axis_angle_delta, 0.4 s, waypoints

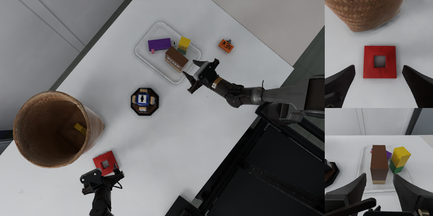R 388 -201 100, 86 -4 -50, -4 -100 0, 58. L 396 348 54, 45 -21 -87, -46 -89 -2, 100. Camera 335 44 938, 5 -6 -100, -77 -64 0

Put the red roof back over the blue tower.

right position: 0.0 0.0 0.0
left position: 1.6 -1.5 -3.7; rotation: -0.68 0.57 -0.46 2.0; gripper: 10.0
